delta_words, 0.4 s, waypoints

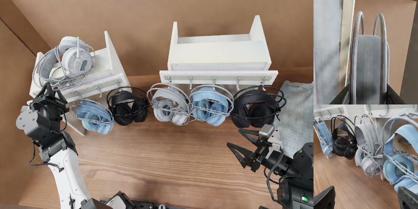R 159 565 218, -72 12 69, 70 17 70, 64. L -452 425 395, -24 -11 96, -16 -97 -15, 31. Camera 859, -14 82 55, 99 17 0

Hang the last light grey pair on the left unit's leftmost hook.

R right 0 open 1 L right 30 up 47 near 13 tipnear 4 cw 4 tipleft 4 close 31
